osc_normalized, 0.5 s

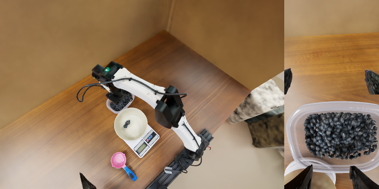R 433 -119 120, 1 0 -100, 20 -98 0, 45. L 244 240 167, 99 -7 -11, -8 -100 -5, 96. Camera 144 -32 766, 33 -28 -90, -64 -77 0

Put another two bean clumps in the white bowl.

[0.076, -0.150, -0.154, -0.145, 0.025, 0.142, 0.05, 0.000, 0.000, 0.000, 0.000, 0.000, 0.000, -1.00]
